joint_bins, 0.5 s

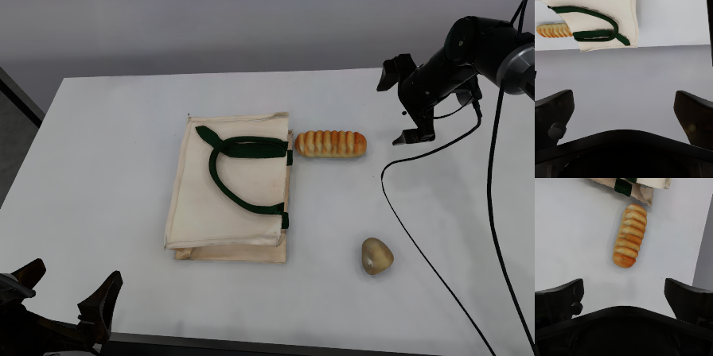R joints 10 127 -102 19 53 77, 478 -113 174, 24 33 -91, 91 25 33, 99. L joints -3 -2 -28 -1 63 3, 111 298 312, 88 -7 -47, 8 100 0, 99. Camera 3 -2 733, 51 16 -85, 10 -99 -13

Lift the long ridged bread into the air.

133 174 82 135 134 158 255 128 128 128 128 128 128 255
